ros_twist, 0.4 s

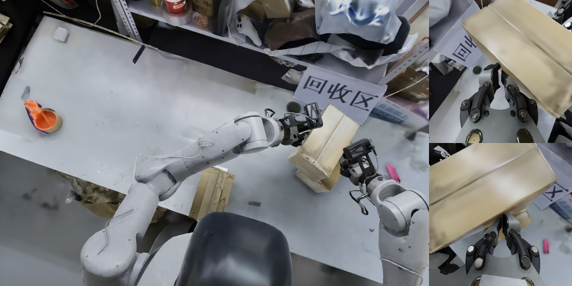R 474 -275 260, 56 52 -65, 69 -73 1, 0. L 511 -153 265, 41 -70 -58, -86 -50 -1, 0. Camera 183 45 1206, 21 7 -98, 31 -95 0

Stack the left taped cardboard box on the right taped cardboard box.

right_twist: {linear: {x: -0.025, y: -0.128, z: -0.024}, angular: {x: 0.01, y: -0.01, z: -0.16}}
right_gripper: {position: 0.000}
left_twist: {linear: {x: -0.007, y: -0.134, z: -0.023}, angular: {x: 0.01, y: 0.00, z: -0.14}}
left_gripper: {position: 0.000}
